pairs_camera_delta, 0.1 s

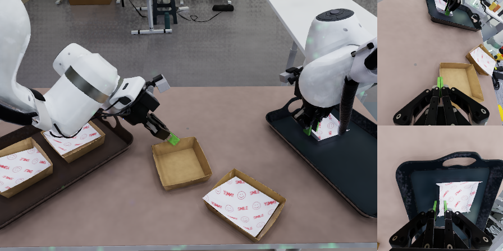R 356 8 792, 19 69 70, 90 -41 16, 22. L -43 40 758, 69 59 42, 26 33 -91, 2. Camera 564, 0 -75 -66

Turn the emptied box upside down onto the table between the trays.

R: position x=-2 y=-8 z=-9 rotation rx=+0.0 ry=+0.1 rz=-0.1 grip=+1 | L: position x=+0 y=-9 z=-8 grip=-1
